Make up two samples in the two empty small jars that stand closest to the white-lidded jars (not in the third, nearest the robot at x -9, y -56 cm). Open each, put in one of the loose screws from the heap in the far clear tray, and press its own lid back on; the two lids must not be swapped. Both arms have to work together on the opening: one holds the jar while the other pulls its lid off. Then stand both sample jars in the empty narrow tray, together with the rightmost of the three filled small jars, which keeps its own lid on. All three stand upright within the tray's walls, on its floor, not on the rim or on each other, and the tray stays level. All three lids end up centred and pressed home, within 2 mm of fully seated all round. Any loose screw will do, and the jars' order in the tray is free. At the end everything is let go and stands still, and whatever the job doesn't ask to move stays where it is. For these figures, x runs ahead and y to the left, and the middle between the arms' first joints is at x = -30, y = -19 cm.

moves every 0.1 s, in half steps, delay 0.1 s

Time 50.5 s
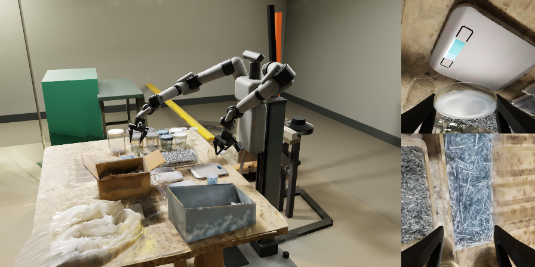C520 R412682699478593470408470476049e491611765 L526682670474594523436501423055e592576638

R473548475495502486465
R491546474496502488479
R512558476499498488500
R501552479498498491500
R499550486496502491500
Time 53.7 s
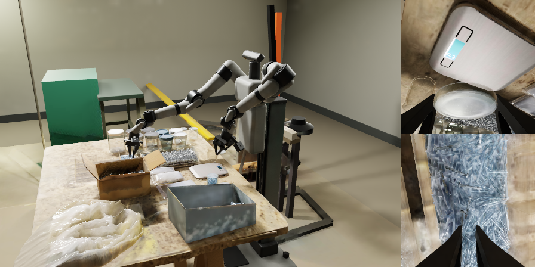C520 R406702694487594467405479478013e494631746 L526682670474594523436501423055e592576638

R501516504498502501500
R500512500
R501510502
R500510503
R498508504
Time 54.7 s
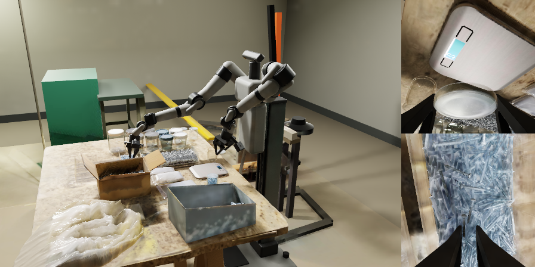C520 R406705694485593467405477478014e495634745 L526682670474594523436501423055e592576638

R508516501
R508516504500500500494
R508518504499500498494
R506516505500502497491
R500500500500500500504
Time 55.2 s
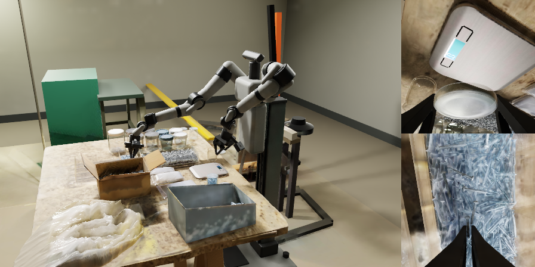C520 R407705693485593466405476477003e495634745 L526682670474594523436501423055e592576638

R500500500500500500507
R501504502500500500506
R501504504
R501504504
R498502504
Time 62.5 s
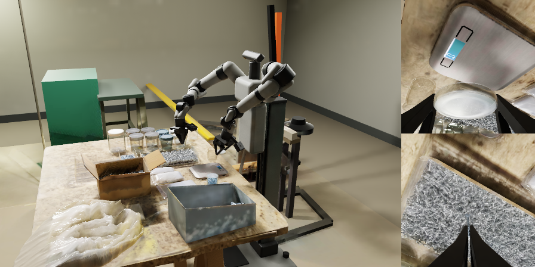C520 R478684705509599488434497425002e500624796 L526682670474594523436501423055e592576638

R528486504501492504499
R549492508504488502499
R570494507506482501499e500458500
R536494505504490502499e498456497
R528488504502490506499
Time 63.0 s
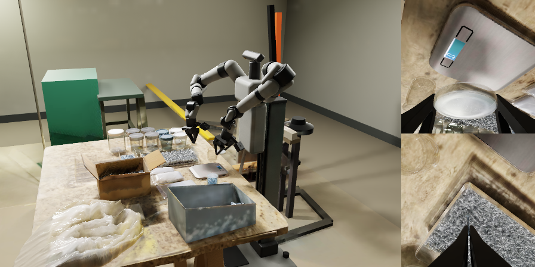C520 R493684707512599493443501418002e500617798 L526682670474594523436501423055e592576638

R541486504502488506499
R569494508504482499499
R535494503501490502499e498466491
R527496502502492503499e498460487
R531496501502490506499
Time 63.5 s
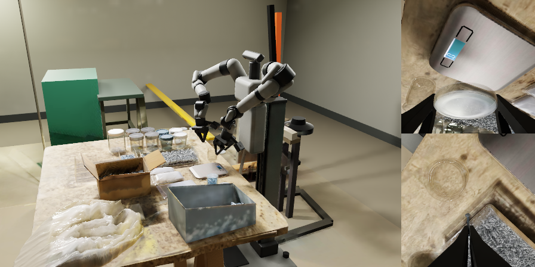C520 R505683709513599497452504413002e501611797 L526682670474594523436501423055e592576638

R539498498501490504499
R535496496500490503499
R518496494500494503499e496476485
R510502497e498476487
R504506495
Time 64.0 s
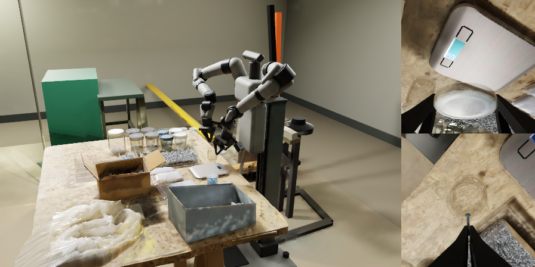C520 R514683711513599501457506410002e500607795 L526682670474594523436501423055e592576638

R500510497
R502510496
R501508494e497486490
R502508496e498482487
R499504496498498504500
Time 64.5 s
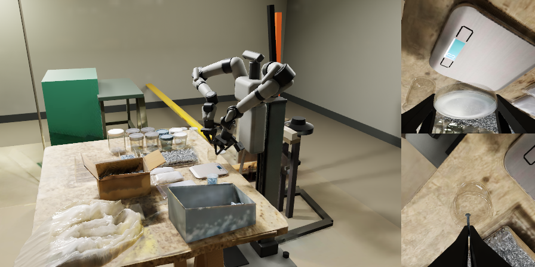C520 R517686712513599501457507410002e500606793 L526682670474594523436501423055e592576638

R498504494
R499506496
R495502494
R492500493e500488493
R492500493e500486493
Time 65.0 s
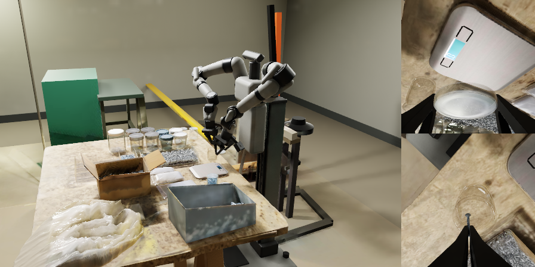C520 R518687712513599501457506410002e500605792 L526682670474594523436501423055e592576638

R494498495
R495496494
R496498495
R496498495
R495498494
R496498495
R495498494
R495498494
R495498494
R495498494
R496498495
R498498494
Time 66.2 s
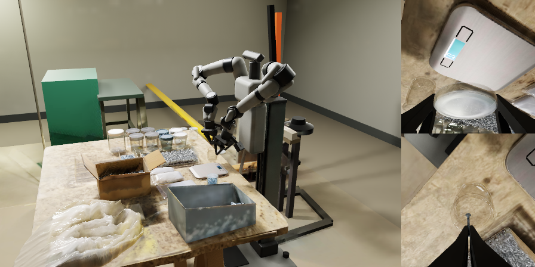C520 R517687711512599501457506410002e500603792 L526682670474594523436501423055e592576638

hold
hold
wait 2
R497512500
R497524500
R500530500
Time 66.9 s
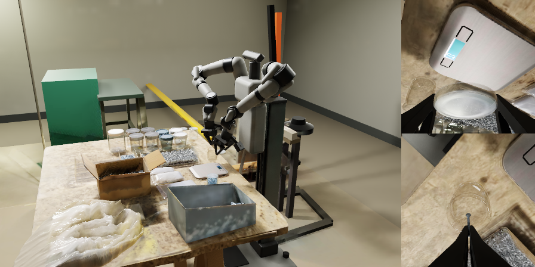C520 R516688711511599500457505410002e500603791 L526682670474594523436501423055e592576638

R504530499
R504530499e495506486
R506530498e496504485
R509526498
R509524496
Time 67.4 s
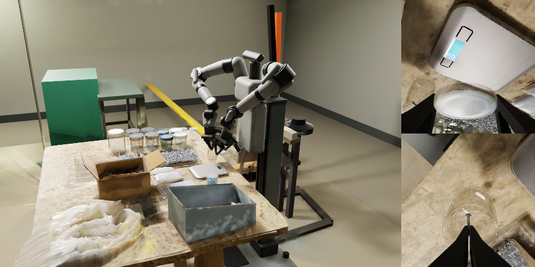C520 R517696711511599500457505410002e499606789 L526682670474594523436501423055e592576638

R509522498
R506514501
R502504499
R500502500500500500514
R500502500500500500508
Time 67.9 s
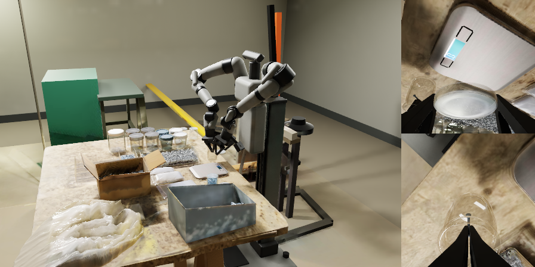C520 R518698710511599500458505410002e498608787 L526682670474594523436501423055e592576638

R500502500500500500505
hold
hold
hold
hold
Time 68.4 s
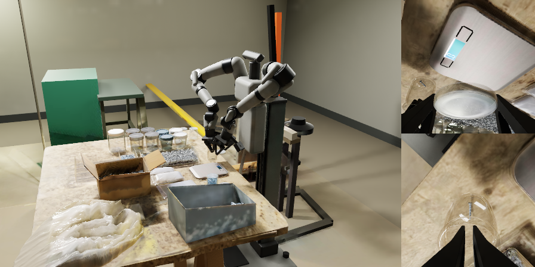C520 R518699711512599500458505410008e498608787 L526682670474594523436501423055e592576638

R500490500
R500476500
R498478501
R496474501
R496472505e504466502
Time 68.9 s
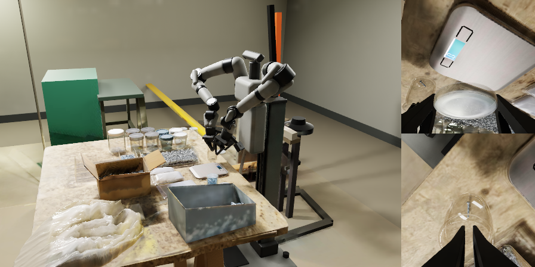C520 R518696710511599500458504409008e498606787 L526682670474594523436501423055e592576638

R498466504e506460501
R493474500
R498476501
R500470503
R498464501
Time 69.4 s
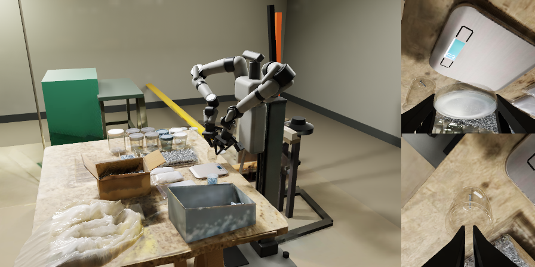C520 R518690710511599500458505410008e499601788 L526682670474594523436501423055e592576638

R498466504
R498468504e511460504
R501474504e510460500
R490478510500494503508
R490486523500490500508
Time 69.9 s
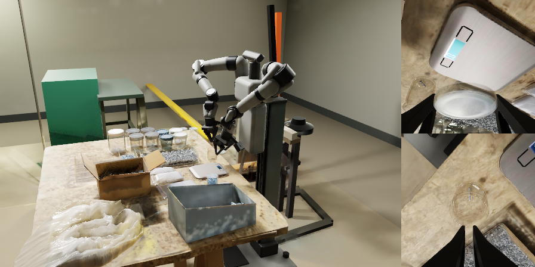C520 R517683710511599500459505409009e501594789 L526682670474594523436501423055e592576638

R485486529500492500505
R482486529501492502500
R486486528501492502500e527458519
R486486528500492500500e530456517
R479482526498492501500
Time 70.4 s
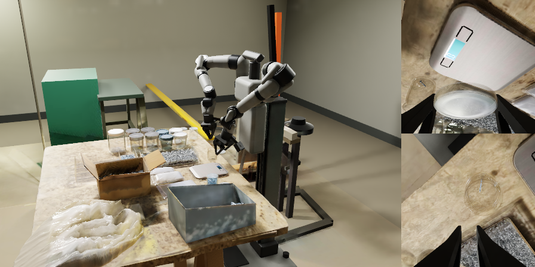C520 R515680716512599501467505406015e506587795 L526682670474594523436501423055e592576638

R482488516
R486494518500496503508
R484496525500492503508
R479496531501492502505e526474515
R479496531501492502500e526474511
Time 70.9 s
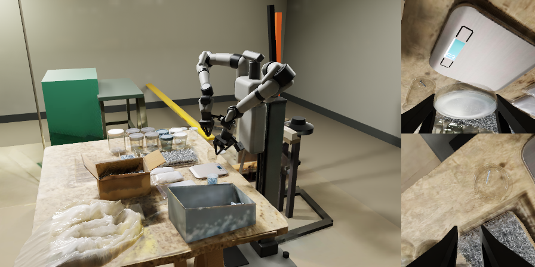C520 R513678720511599500473503404022e511583799 L526682670474594523436501423055e592576638

R481494527498490501500
R482496526498490501500
R479498529500492500500
R486496521
R486496521500494503508 L499500508500498500490
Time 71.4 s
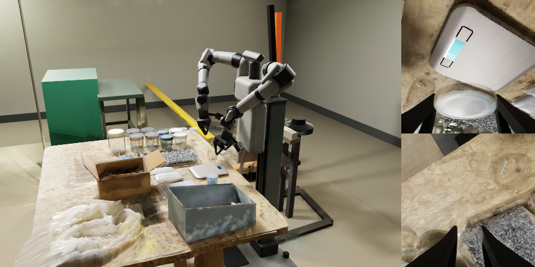C520 R508678727512599502483504402022e516579802 L526682670474594523436501423055e592576638

R485496526500490503508 L496500518502496499490
R483498530500490500505 L496502521502494499490
R480496530500492500500e519486508 L492500526503496500490e493512490
R482496529500492503500e518486507 L497502525503496498490e493514490
R479494526500490503500 L501504524503494498490
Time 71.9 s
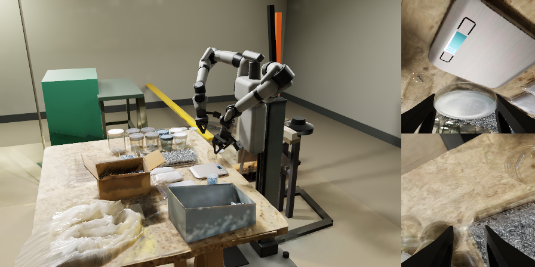C520 R506678733512599503491504401030e519578805 L524682673473594522438501421055e591577638

R481494525498490501500 L500504523503494498490
R486496518 L497500520
R486496518498496501508 L496500521502496499490
R486496521498490501508 L496502531503492498490
R481496527500490503500 L495502536505494496490
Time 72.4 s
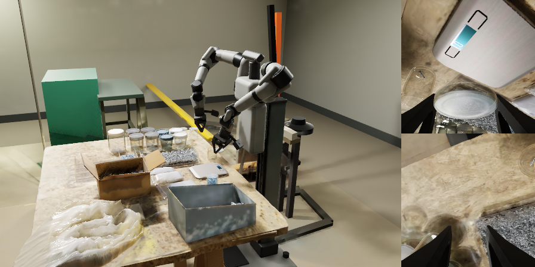C520 R503677738511599503499504400034e521577807 L524683676473594523443503418055e589578637

R482496526498490501500 L497502535505494496490
R482496526498490501500 L494502535503492498490
R481496527498492501500 L495502536503494498490
R482494526498492501500 L496502538505494496490
R486494515 L498502524
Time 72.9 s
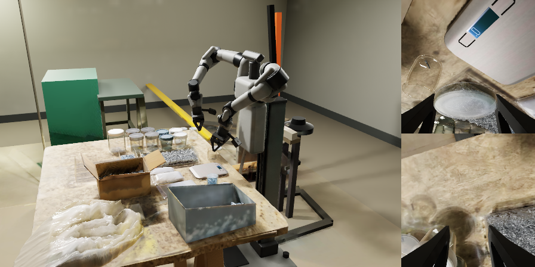C520 R499678745511599504509503400038e524577808 L522683684473593524449507414055e585579636

R486496515498494501508 L497502525503496498490
R485494519498490501508 L495502529503494498490
R481496527498490501505 L493500538504494499490
R482496526498490501500 L496500538504494499490e474498505
R484496525498492501500 L493500538504494499490e472498506
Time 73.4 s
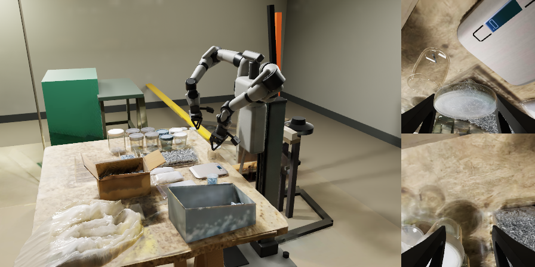C520 R496677750510599505517503401045e525577809 L521683689474593524454510412055e581581635

R487496525498492501500 L494502532503494498490
R485498526497490500500 L491500532503492498490
R490498517497494500500 L494500522
R490498517500496500508 L496502521503496500490
R489498521500492500508 L494506522
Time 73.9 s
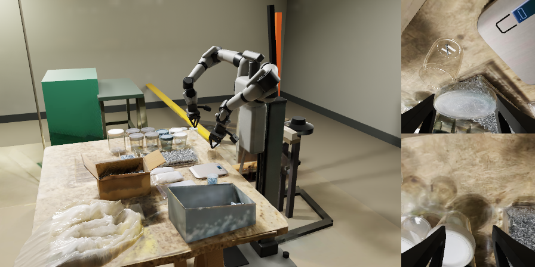C520 R492676757509599505525502403047e526577810 L519683697474593526460514409055e575581636

R485498526498490501500 L496506531503496498490
R485498526497490500500 L494506532503494498490
R488498527499490498500 L495506529504494499490e473502508
R485498526500490500500 L495506529e473502508
R486498528500490500500 L498506527502496499490
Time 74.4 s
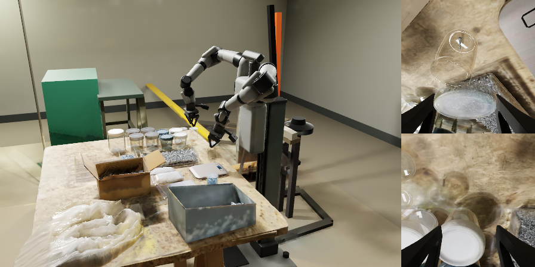C520 R488676763508599505535502406053e526577811 L518685704474592528464518408055e570584636

R490498517 L494504512
R492498516497496500508 L497508510
R490498520497492500508 L497510512
R486498531500492500505 L497512512
R487498530500490500500 L496512511
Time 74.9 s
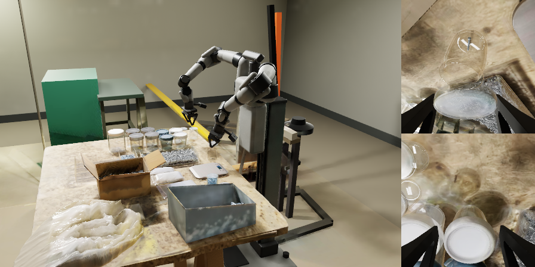C520 R485676767508600505541502409060e526578811 L518686707473592528466518408055e567585637

R488498527499490498500 L496512511
R486498528499492498500 L495512514
R486498528499492498500 L497512512e479504509
R495498519 L496508508e483498508
R495500519500494500508 L501506504
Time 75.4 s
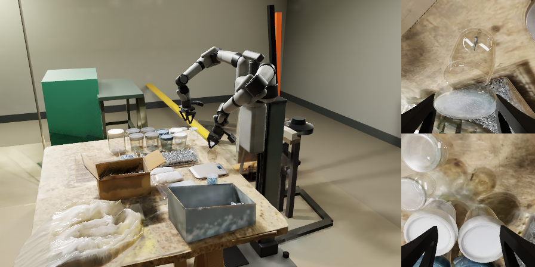C520 R481675774507600506550501413060e525579812 L517689710473592528466518408055e563587637

R491498524500490500508
R488498527499490498505
R489498526499492498500
R491500527499492498500
R489498531500492500500
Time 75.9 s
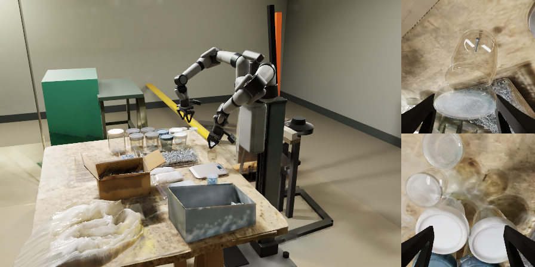C520 R478675779507600506557501418068e525580813 L517689711473592528466518408055e562587638

R489498528500490500500
R495498519499494498500
R495502519499494498508
R491504524499492498508
R489506528498492501500
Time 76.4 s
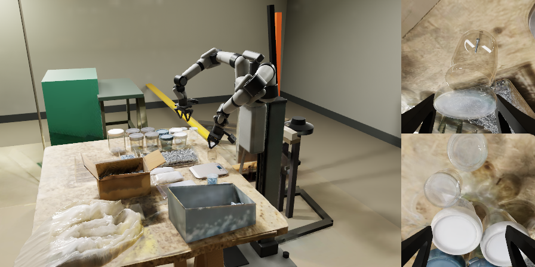C520 R475675785507600507564501423073e526581814 L517689711473592528466518408055e562587638

R490506523498492501500
R490504523500494500500 Le498490507
R490504520499494498500 Le498490507
R492504519497494500500
R494504515e503510510 L501496504
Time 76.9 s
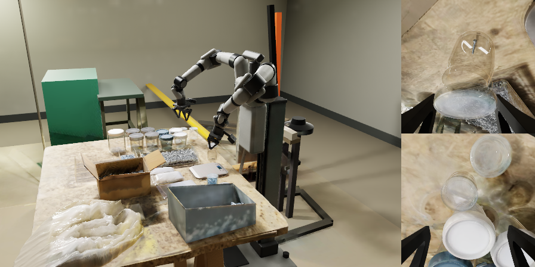C520 R472676791506600507569501428076e526582815 L517690710473592527466517407055e561586639

R496502515500498500500e503508510 L501498504
R504510512 L501498504
R509514506 L501498504
R507516502 L502498503
R503512500 L501498504
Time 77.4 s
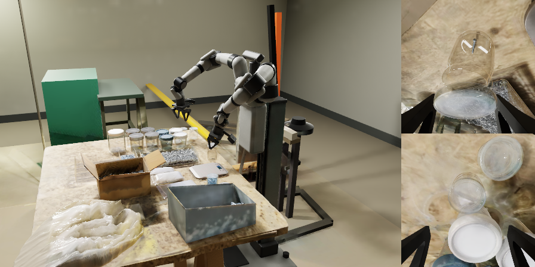C520 R471678793506600506570501429076e525584816 L517689710473592527466517407055e561586639

R501512502
R502512503
R502512503
R501512502
R501512502
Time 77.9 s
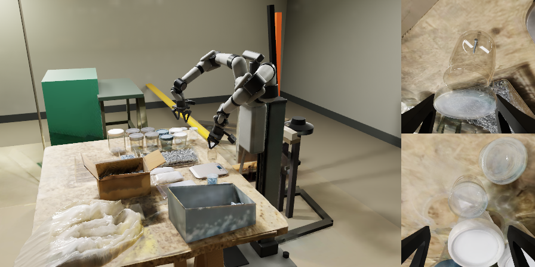C520 R471680794506600507570501429076e525584816 L517689710473592527466517407055e561586639

R501512502500498500500
R503512500
R502512499
R500512500
R500510500
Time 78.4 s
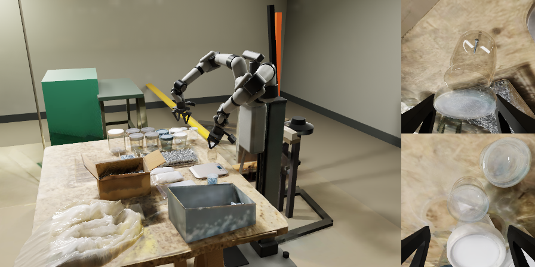C520 R471683794506600506571500429076e524585816 L517689710473592528466518408055e561586639

R501506502
hold
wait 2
R501514502 L500504497
R502526503 L501506494
R505532504 L497508492
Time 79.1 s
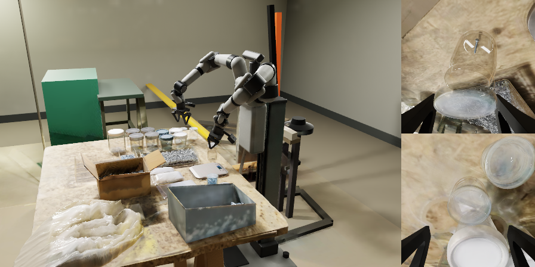C520 R471685794505600506571501429076e524586816 L517689710473592528466518408055e561586639

R505530504 L498510491
R504524502 L500510493
R503522500 L500508497
R502522499 L499508498
R502522499 L499508498
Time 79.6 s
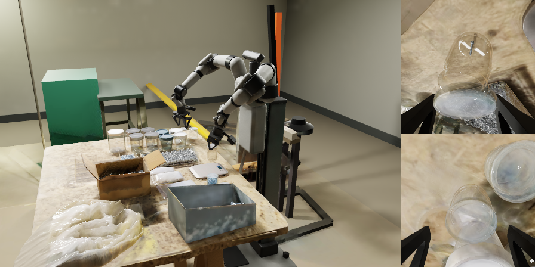C520 R472691795505600507571501430076e522588816 L517691709473592528467518407055e561586639

R504520499 L502508499
R504516499 L500506500
R503516498 L500506500
R500510497 L500504500
R500504497 L501506504
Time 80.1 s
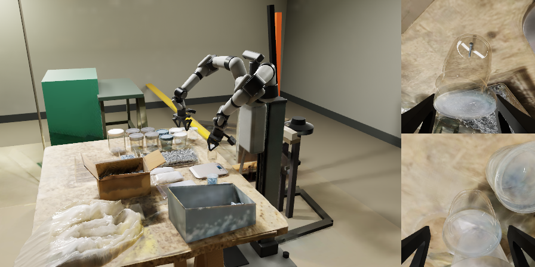C520 R472695796505600507571501430076e521590815 L516692709473592528467518407055e561587639

L503506508
L504506505
R500500497497500500470 L502506503
R500500497497500500470 L501508504
R502500499500500500483 L504508505
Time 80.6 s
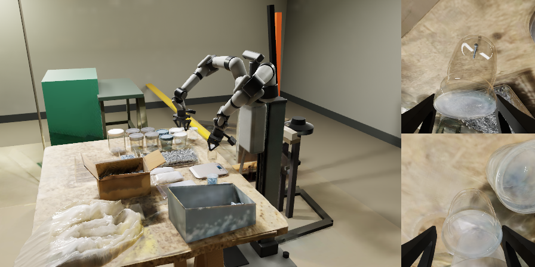C520 R472696796505600507571501430063e520591815 L517692710473592528466519408055e560588639

R503500500500500500492 L502508503
R503500500500500500492 L503508500491500502490
R501500502500500500492 L503510500485500504490
L503508500482500506490
L504508502485500506490
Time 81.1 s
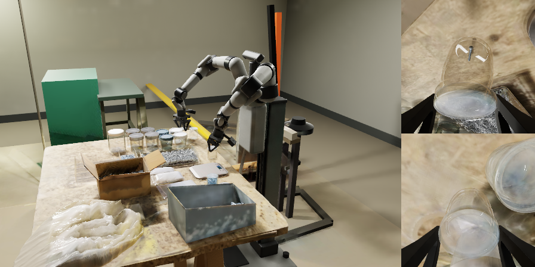C520 R472696795505600506571501430055e520591815 L516694710471593522467512407055e557589640

L507508502484502505490
L507506500484502505490
L507508500490502503490
L510510500
L507512500
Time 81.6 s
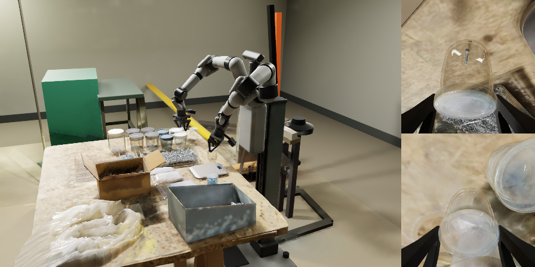C520 R472696795505600506571501430055e520591815 L516695711467594513466501406055e554589641

L509512498
L513510500e501514494
L512510499
L512510499
L513510498
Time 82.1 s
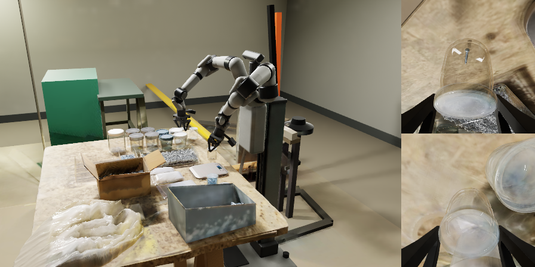C520 R472696795505600506571501430055e521590815 L516695711466593514466501406055e554590641

L513510498
L513510498
L513510498
R504466505500504500490 L512478496498488497490
R504432509500508500490 L512448496498476497490
R502394513500518500490 L505414496498468501490
R498376511500524503490 L485394494498462507490
